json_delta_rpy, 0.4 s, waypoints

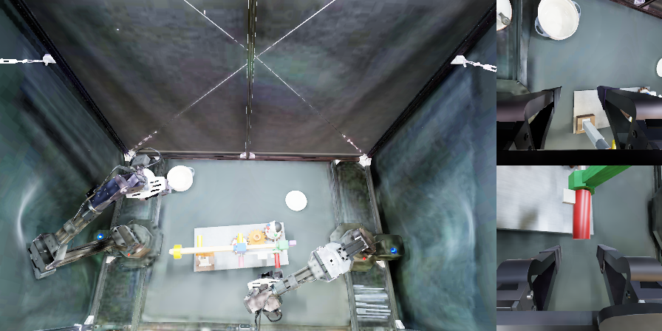R -117 -122 55, 52 -48 -71, 2 -82 57, 38. L 136 316 279, 26 -29 -92, 11 -94 33, 43. Camera -232 12 1256, 45 -1 -90, 1 -100 2

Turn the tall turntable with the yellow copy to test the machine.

{"right": {"position": {"x": -48.7, "y": -31.9, "z": 53.9}, "rotation": {"roll": 12.0, "pitch": 9.9, "yaw": 6.2}, "grip": 0.65}, "left": {"position": {"x": 2.3, "y": -2.2, "z": -8.8}, "rotation": {"roll": 1.5, "pitch": 0.9, "yaw": -0.4}, "grip": 0.72}}
